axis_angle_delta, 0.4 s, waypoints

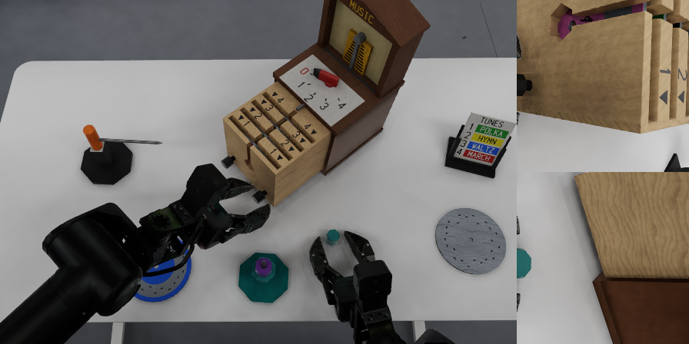R 413 -138 15, 88 17 -45, 19 -98 -1, 47. L 480 3 48, 52 -63 -58, -77 -64 0, 44. Camera 139 -4 858, 44 1 -90, 0 -100 -1

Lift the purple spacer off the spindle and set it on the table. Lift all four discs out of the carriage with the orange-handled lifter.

right position: -4.1 0.3 3.5; rotation: 0.13 0.12 0.98 1.8; gripper: 4.8
left position: -1.4 4.4 2.6; rotation: -0.23 -0.97 -0.11 0.6; gripper: 4.4
